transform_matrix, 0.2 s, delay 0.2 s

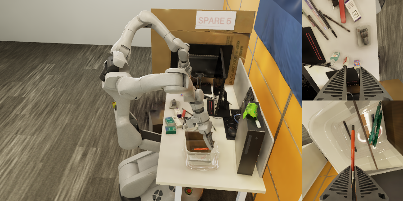R 210 -338 139, 29 -32 -90, 62 78 -8, 8. L 252 319 195, 18 29 -94, -86 52 -1, 37. Base. Camera -364 -1379 1245, 17 81 -56, 98 -20 0
right matrix: -0.730 0.621 0.286 0.210 0.539 0.780 -0.318 -0.338 -0.421 -0.078 -0.904 0.139; gripper: 0.008
left matrix: -0.485 -0.855 0.182 0.252 -0.804 0.518 0.291 0.319 -0.344 -0.005 -0.939 0.195; gripper: 0.037
base: 0.000 0.000 0.000

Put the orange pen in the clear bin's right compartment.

right matrix: -0.711 0.630 0.312 0.206 0.547 0.775 -0.318 -0.334 -0.442 -0.055 -0.895 0.111; gripper: 0.000
left matrix: -0.484 -0.856 0.183 0.252 -0.805 0.517 0.290 0.319 -0.343 -0.007 -0.939 0.195; gripper: 0.038
base: 0.000 0.000 -0.001
